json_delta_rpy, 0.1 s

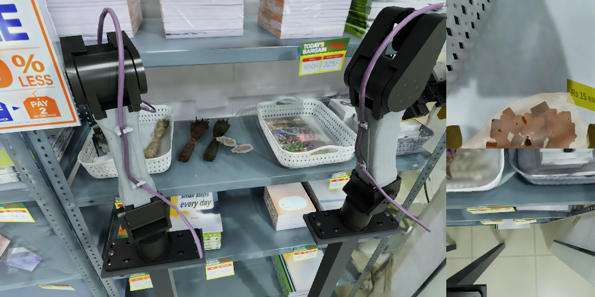R 106 -405 227, 47 -1 -88, -3 -100 -1, 93. L 363 352 53, 68 24 -69, 33 -94 0, 70. Camera -348 139 521, 80 -13 -59, -16 -99 0

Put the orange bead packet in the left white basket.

{"left": {"position": {"x": 0.4, "y": -0.1, "z": -2.3}, "rotation": {"roll": 0.0, "pitch": -0.2, "yaw": -0.2}, "grip": 0.71}}
